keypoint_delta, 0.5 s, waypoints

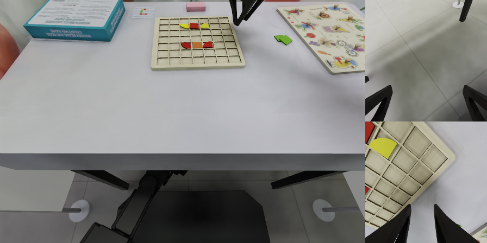R 149 229 434, 0 100 0, 74 1 67, 33. L -19 651 227, 37 63 68, 83 12 -55, 99. Base. Camera 274, -1 87 49, 100 1 0

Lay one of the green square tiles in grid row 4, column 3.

R553503479507501506502499498 L500500500 B500500501
